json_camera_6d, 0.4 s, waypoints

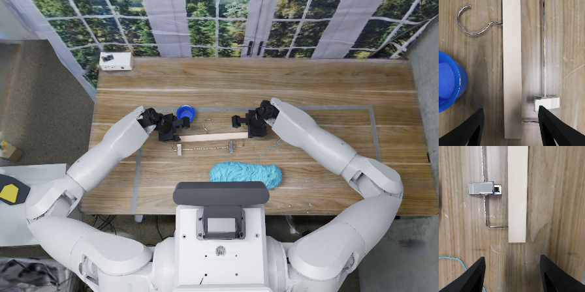R 124 -65 1361, -28 31 91, -7 -95 30, 53. L -172 -53 1360, 42 23 88, 6 96 -28, 53. Camera 1371, 1 -30 -95
{"right": {"position": [0.124, -0.065, 1.361], "rotation": [-0.956, -0.020, -0.293, -0.073, -0.951, 0.301], "gripper": 0.053}, "left": {"position": [-0.172, -0.053, 1.360], "rotation": [0.904, -0.174, -0.391, 0.061, 0.957, -0.284], "gripper": 0.053}}

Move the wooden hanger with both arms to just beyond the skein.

{"right": {"position": [0.200, -0.075, 1.343], "rotation": [-0.958, -0.028, -0.284, -0.061, -0.952, 0.299], "gripper": 0.054}, "left": {"position": [-0.238, -0.063, 1.335], "rotation": [0.908, -0.177, -0.380, 0.063, 0.954, -0.293], "gripper": 0.054}}
